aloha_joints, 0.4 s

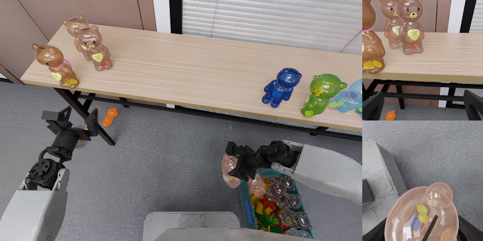R joints -22 -65 66 120 -38 -44 16, 338 -148 619, 8 45 -89, 91 -40 -12, 71. L joints -33 26 17 -124 30 10 5, 468 381 819, 99 -11 -10, -11 -99 0, 89. Torso joints -453. Base. Camera 159 58 1321, 48 0 -88, 0 -100 0
[-0.578, 0.452, 0.299, -2.165, 0.525, 0.180, 0.084, 0.99, -0.383, -1.135, 1.146, 2.094, -0.666, -0.765, 0.285, 0.79, -0.453, 0.000, 0.000, 0.000]

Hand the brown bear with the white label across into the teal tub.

[-0.400, 0.376, 0.328, -2.133, 0.483, 0.331, -0.132, 1.00, -0.234, -1.199, 1.079, 2.080, -0.863, -0.758, 0.044, 0.67, -0.453, 0.000, 0.000, 0.000]
